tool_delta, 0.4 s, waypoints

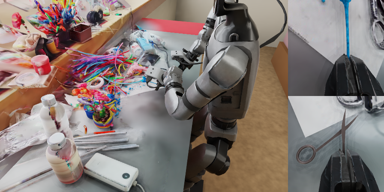R 160 522 824, -52 86 -1, 1 1 100, 3. L 69 529 750, -27 72 64, 44 -50 75, 2. Camera 557, 0 63 78, 100 0 0

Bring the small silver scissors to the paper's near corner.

R484504500499496500497 L493511504497498500498
